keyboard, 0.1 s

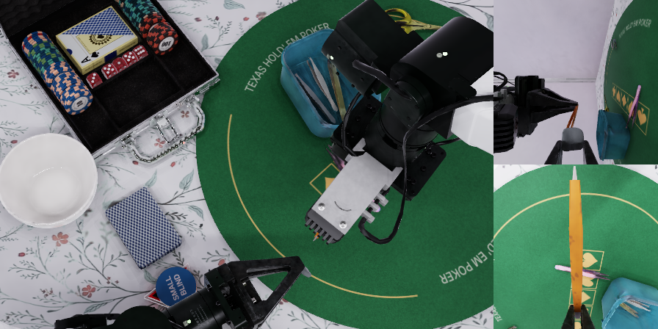R 169 735 277, -8 100 -2, -78 -5 63, 5. L 85 742 173, 86 0 51, 0 100 0, 17. Camera 879, 5 93 36, 100 -5 0

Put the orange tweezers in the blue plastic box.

R> f2 w4 e4 x4 L> x1
